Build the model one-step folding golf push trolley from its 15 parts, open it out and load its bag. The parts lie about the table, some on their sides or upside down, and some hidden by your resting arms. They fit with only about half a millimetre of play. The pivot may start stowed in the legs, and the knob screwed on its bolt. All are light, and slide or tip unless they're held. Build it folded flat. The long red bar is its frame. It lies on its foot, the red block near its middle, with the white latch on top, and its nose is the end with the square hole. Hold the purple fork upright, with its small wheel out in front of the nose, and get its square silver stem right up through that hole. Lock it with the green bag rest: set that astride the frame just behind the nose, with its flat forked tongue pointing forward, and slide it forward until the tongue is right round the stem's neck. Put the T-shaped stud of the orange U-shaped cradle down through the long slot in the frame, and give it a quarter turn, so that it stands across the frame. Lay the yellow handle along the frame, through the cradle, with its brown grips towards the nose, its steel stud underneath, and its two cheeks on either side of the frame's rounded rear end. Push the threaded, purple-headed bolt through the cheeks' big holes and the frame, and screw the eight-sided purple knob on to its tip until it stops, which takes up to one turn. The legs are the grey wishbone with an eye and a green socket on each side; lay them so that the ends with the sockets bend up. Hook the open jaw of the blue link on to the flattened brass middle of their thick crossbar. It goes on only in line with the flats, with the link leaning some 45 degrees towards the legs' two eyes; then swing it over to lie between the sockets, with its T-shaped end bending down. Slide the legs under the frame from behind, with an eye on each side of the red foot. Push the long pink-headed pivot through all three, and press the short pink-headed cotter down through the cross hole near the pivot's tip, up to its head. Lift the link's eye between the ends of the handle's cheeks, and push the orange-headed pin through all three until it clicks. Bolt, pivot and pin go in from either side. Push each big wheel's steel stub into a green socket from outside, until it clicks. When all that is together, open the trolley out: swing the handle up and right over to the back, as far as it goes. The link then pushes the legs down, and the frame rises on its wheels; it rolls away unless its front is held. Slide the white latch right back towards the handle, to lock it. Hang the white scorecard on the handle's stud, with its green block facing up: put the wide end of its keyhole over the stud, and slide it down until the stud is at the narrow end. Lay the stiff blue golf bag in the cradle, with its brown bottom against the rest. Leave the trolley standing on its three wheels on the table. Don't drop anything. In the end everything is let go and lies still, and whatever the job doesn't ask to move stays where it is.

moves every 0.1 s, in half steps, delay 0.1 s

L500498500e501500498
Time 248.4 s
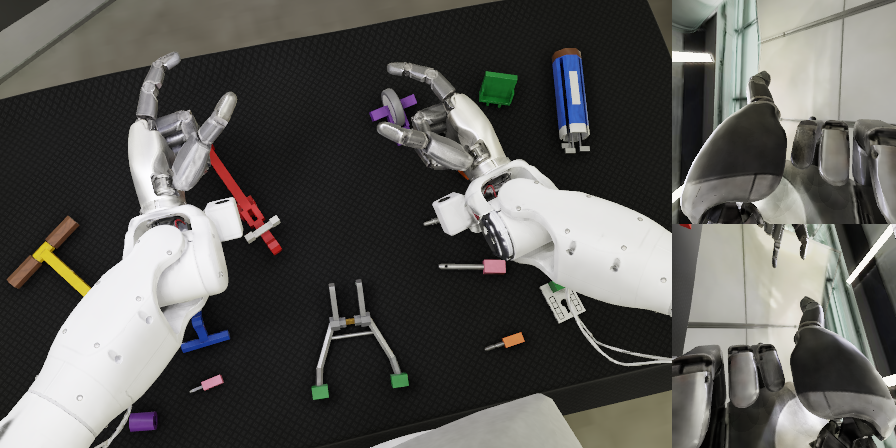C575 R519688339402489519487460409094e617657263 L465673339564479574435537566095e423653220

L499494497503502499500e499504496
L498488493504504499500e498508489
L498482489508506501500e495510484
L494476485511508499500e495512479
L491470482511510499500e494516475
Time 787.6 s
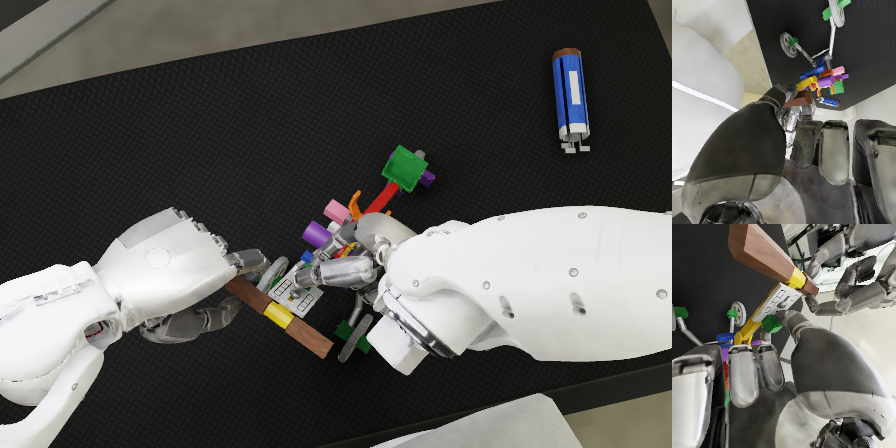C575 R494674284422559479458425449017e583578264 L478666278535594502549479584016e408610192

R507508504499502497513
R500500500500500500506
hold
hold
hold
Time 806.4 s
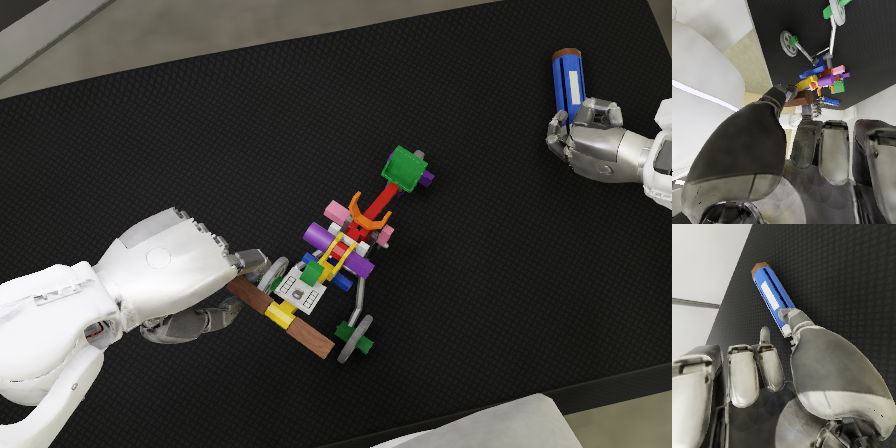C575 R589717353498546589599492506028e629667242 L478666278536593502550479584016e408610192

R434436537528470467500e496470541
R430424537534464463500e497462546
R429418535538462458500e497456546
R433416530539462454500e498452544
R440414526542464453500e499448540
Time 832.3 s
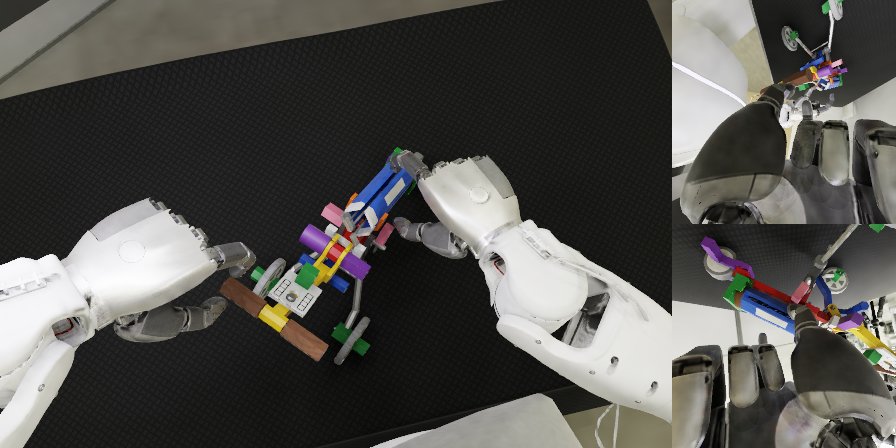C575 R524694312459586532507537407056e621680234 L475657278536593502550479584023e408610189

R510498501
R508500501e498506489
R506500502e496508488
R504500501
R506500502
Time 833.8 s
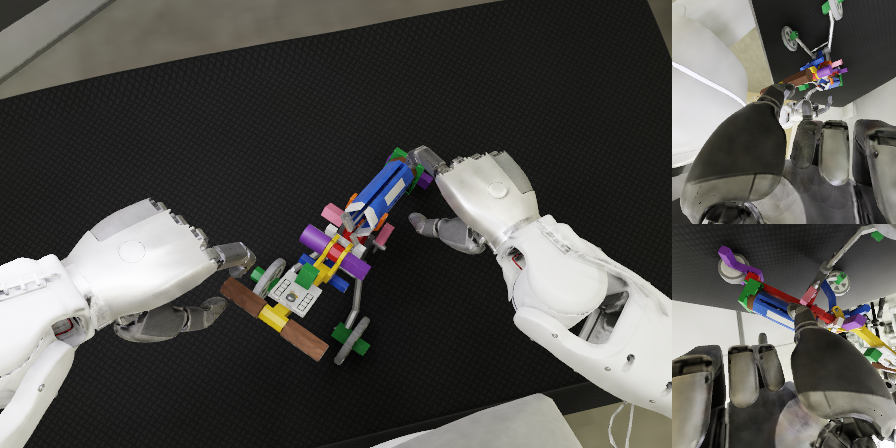C575 R529694314459586532507537407056e623679232 L475657278536593502550479584023e408610189

hold
hold
hold
hold
hold
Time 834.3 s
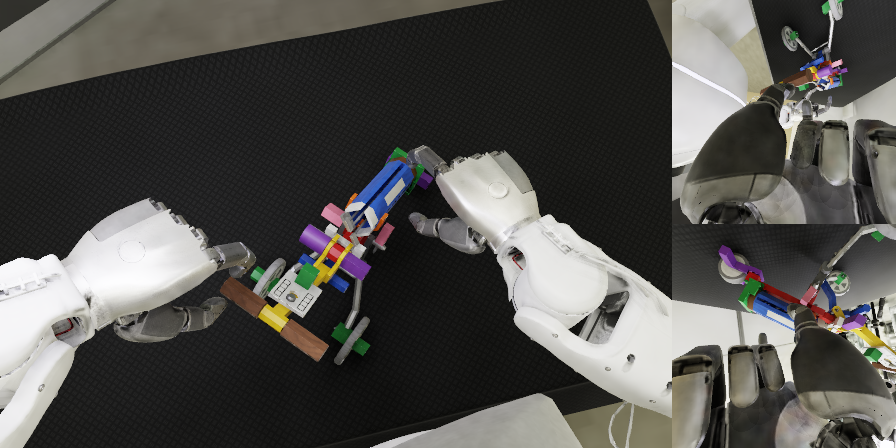C575 R529694314459585532507537407056e623679232 L475657278536593502550479584023e408610189

hold
hold
hold
hold
hold
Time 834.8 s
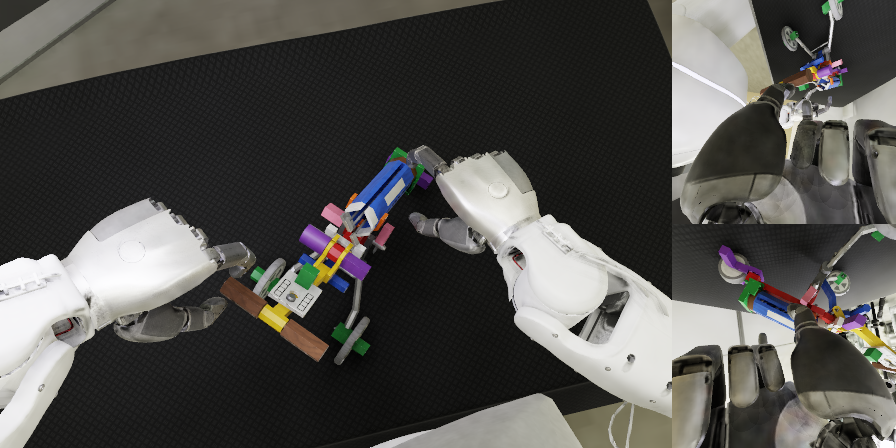C575 R529694314459585532507537407056e623679232 L475657278536593502550479584023e408610189

done
